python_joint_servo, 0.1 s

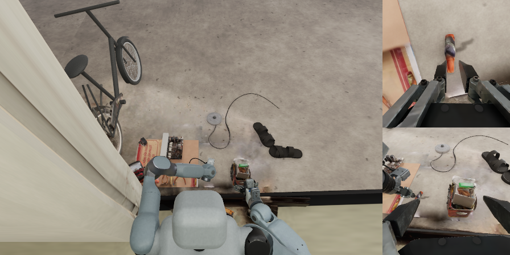R joints -115 32 43 138 60 -19 29, 383 -282 283, 82 9 -57, 12 -99 1, 101. L joints -15 -88 93 -72 -141 11 -46, 512 -89 65, 34 -8 -94, -29 -96 -2, 20. Camera -102 11 1548, 57 2 -82, 0 -100 -2
right.servo_j([-2.008, 0.555, 0.755, 2.415, 1.046, -0.323, 0.498])
right.gripper.move(0.101)
left.servo_j([-0.258, -1.538, 1.626, -1.259, -2.453, 0.199, -0.805])
left.gripper.move(0.020)

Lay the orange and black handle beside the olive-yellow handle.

left.servo_j([-0.257, -1.540, 1.626, -1.254, -2.454, 0.200, -0.803])
left.gripper.move(0.022)
